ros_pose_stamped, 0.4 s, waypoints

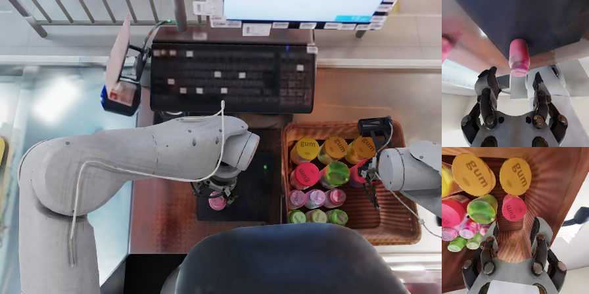R 336 -359 145, 18 -17 -97, 0 -99 17, 68. L 296 44 97, -29 15 -95, -45 -89 0, 70. Camera 184 34 964, 27 -1 -96, -4 -100 0
right_pose: {position: {x: 0.3359, y: -0.3591, z: 0.1453}, orientation: {x: 0.992, y: 0.010, z: 0.090, w: 0.085}}
right_gripper: {position: 0.0685}
left_pose: {position: {x: 0.2960, y: 0.0438, z: 0.0969}, orientation: {x: -0.960, y: 0.229, z: 0.159, w: 0.040}}
left_gripper: {position: 0.0699}

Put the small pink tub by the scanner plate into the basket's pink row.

right_pose: {position: {x: 0.3298, y: -0.2716, z: 0.2296}, orientation: {x: 0.981, y: 0.159, z: 0.066, w: 0.087}}
left_pose: {position: {x: 0.3114, y: 0.1326, z: 0.1650}, orientation: {x: -0.991, y: 0.127, z: 0.044, w: 0.021}}
left_gripper: {position: 0.0706}
